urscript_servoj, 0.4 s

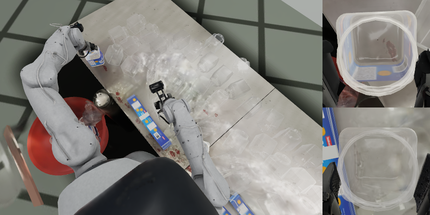R joints -14 -109 8 -56 -27 -3 57, 385 299 167, 13 56 -81, 97 -22 1, 83. L joints 4 1 16 -47 -29 12 -43, 253 860 167, 24 40 -89, 89 -46 3, 79. Camera 169 42 997, 21 26 -94, 77 -64 0
servoj([-0.2480, -1.8971, 0.1388, -0.9788, -0.4678, -0.0557, 1.0010]) # right
rq_move(78) # right
servoj([0.0784, 0.0207, 0.2853, -0.8260, -0.5038, 0.2016, -0.7423]) # left
rq_move(87) # left

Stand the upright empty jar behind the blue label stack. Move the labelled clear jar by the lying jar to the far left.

servoj([-0.3182, -1.9127, 0.0824, -0.8933, -0.5041, -0.0910, 0.9135]) # right
rq_move(152) # right
servoj([0.2135, -0.0893, 0.4013, -0.7102, -0.7041, 0.1176, -0.6419]) # left
rq_move(153) # left
